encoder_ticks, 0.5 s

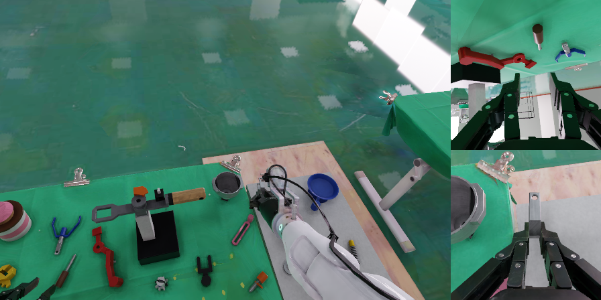R joints 55 -67 -47 56 -5 32 -31, 625 -300 58, 75 -10 -66, -14 -99 -1, 12. L joints -29 38 47 -79 12 4 -143, 454 255 90, 71 -34 -62, 49 87 9, 36. Camera 220 -48 763, 63 -19 -75, -20 -98 7
2679,1285,1518,2687,1992,2417,1695,12,1719,2477,2579,1154,2189,2091,424,36

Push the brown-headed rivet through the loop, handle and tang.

2679,1285,1518,2687,1992,2417,1695,0,1694,2502,2603,1212,2150,2091,390,35
